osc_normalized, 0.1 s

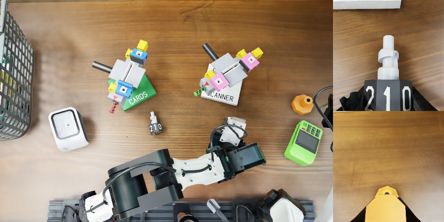R 283 -407 205, 79 -12 -60, -14 -99 2, 20. L 230 -147 18, 65 -18 -74, -29 -96 -2, 40. Camera 30 32 906, 30 1 -95, 0 -100 -1

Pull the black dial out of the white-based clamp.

[0.001, 0.000, 0.006, 0.001, -0.007, 0.000, 1.00, -0.001, -0.006, 0.012, -0.009, -0.002, -0.004, 0.53]
